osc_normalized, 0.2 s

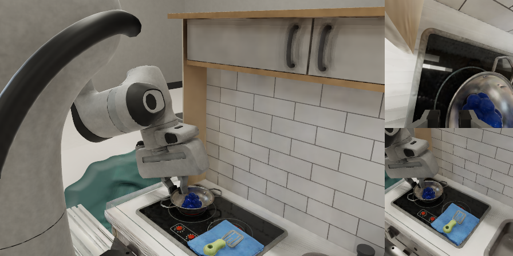R 364 173 32, 6 -34 -94, 16 -93 34, 18. Camera -49 -335 398, 64 70 -32, 74 -67 0

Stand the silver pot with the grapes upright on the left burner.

[-0.019, 0.047, 0.144, 0.000, 0.004, -0.002, 0.54]
